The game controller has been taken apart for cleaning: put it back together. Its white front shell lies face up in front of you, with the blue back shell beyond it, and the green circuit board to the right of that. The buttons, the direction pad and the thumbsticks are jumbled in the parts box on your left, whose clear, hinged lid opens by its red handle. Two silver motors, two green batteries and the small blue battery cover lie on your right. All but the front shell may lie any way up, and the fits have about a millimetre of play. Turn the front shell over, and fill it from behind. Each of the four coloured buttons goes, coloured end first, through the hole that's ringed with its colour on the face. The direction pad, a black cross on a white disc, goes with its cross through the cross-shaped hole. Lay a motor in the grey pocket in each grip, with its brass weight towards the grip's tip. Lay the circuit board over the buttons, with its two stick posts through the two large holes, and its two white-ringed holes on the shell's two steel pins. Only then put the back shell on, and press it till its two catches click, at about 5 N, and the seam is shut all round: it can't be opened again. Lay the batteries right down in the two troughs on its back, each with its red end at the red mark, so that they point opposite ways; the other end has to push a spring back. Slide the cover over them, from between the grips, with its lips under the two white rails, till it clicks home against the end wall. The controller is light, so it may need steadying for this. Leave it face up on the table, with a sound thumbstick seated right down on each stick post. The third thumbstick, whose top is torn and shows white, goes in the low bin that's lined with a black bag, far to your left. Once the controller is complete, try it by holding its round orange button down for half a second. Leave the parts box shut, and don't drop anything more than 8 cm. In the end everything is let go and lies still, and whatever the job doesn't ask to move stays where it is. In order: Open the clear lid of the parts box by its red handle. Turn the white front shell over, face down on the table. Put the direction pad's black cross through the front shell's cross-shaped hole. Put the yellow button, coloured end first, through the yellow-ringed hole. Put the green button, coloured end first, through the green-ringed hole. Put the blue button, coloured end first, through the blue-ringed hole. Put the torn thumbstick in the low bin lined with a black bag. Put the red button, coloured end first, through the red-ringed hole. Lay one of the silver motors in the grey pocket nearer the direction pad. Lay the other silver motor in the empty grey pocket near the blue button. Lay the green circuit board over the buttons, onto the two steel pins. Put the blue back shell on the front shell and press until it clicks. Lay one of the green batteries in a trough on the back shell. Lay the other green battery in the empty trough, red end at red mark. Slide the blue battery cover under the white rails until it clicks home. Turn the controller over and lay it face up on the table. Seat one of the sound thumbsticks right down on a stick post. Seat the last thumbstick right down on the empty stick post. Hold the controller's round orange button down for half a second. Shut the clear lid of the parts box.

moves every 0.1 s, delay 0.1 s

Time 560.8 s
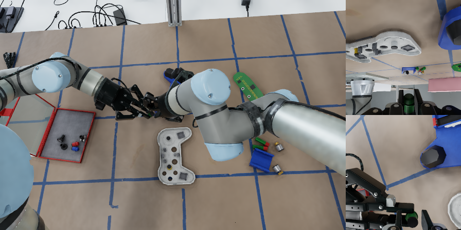C565 R469672331448583522576556468023 L468676330583544465539500592016

R500500500500500500483
R500500500500500500487
R500500500500500500487
R500500500500500500487 L500500500500500500514
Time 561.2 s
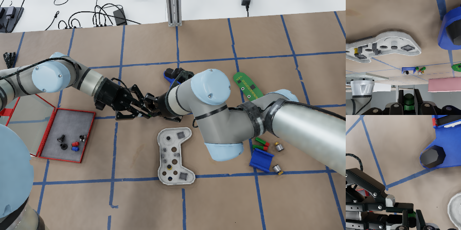C565 R469672331448583522576556468013 L468676331583544465539500592016

L500500500500500500513
L497498502500500500513
L493496503500500500513
L491495505500500500509
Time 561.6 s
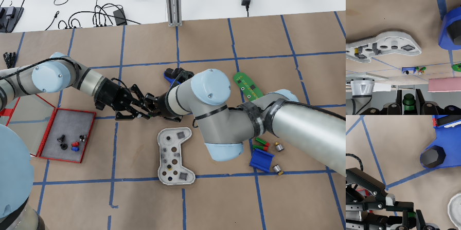C565 R469672331448583522576556468013 L468676330583544465539500592025

L489494506
L489494506
L489495506
L490495505
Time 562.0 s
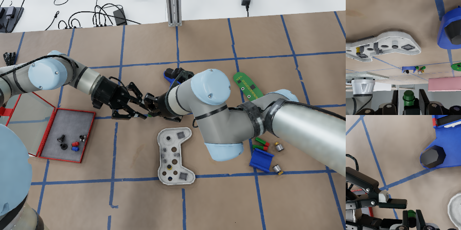C565 R469672331448583522576556468013 L466675331583544464539500592030

L490491505
L491486505
L491482505
L492481505
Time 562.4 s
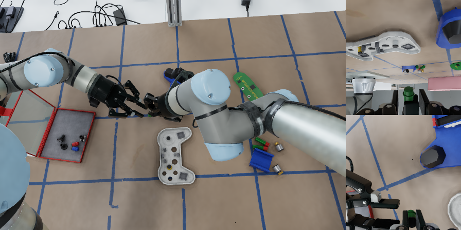C565 R469672331448583522576556468013 L464673332583543464539501592030

L494485504
L496490503
L497494502
L498497502
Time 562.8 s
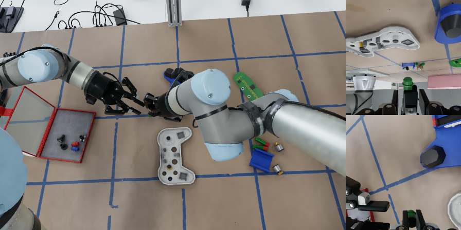C565 R469672331448583522576556468013 L462670333583543464539501592030

L499498501
hold
hold
hold
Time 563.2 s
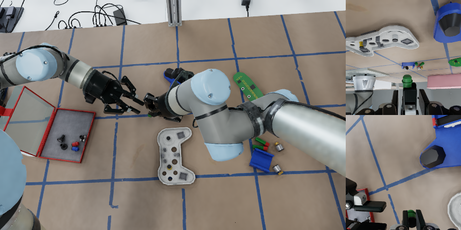C565 R469672331448583522576556468013 L462669333583544465539500592030

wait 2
R500507490499499497490
R501525463494497488490
R506547427489494476490
R517563391485490464490
R517553405488491469490
R530552393488488463490
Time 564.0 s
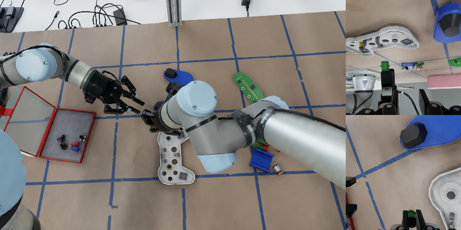C565 R470682316462592513586540467013 L462669333583544465539500592030

R538544397490487463490
R538535411492487467490
R530523436495490476490
R521513460497493485490
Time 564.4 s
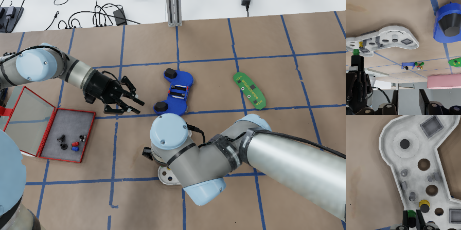C565 R478693292490599502596511474013 L462669333583544465539500592030

R512506479498496492490
R506502490499498496490
R503500495
R501500497
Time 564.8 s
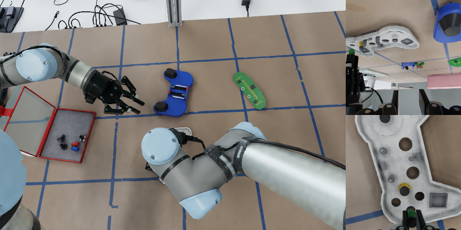C565 R482696285499600500598501478013 L462669333583544465539500592030

hold
hold
hold
hold
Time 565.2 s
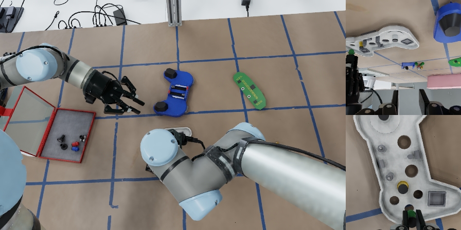C565 R482696285500600500598500479013 L462669333583544465539500592030

hold
R499502501
R499504501
R499505501
R500507501
R500507500
R500507500
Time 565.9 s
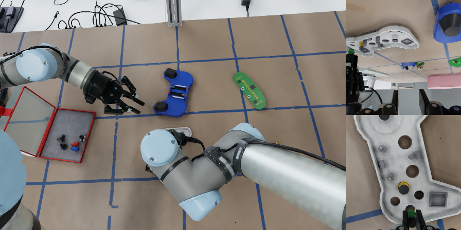C565 R482696285500600500598500479013 L462669333583544465539500592030

R500507500
R500507500
R500506500
R500506500
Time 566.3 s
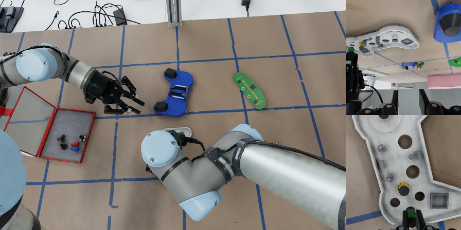C565 R482698285500600500598500479013 L462669333583544465539500592030

R500505500
R500505500
R500505500
R500506500
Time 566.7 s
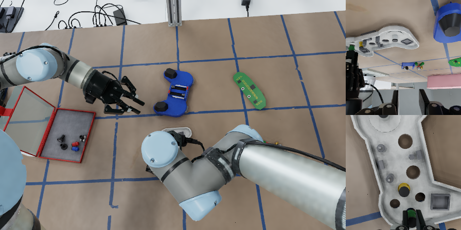C565 R482699285500600500598500479013 L462669333583544465539500592030

R500506500
R500506500
R500506500
R500505500
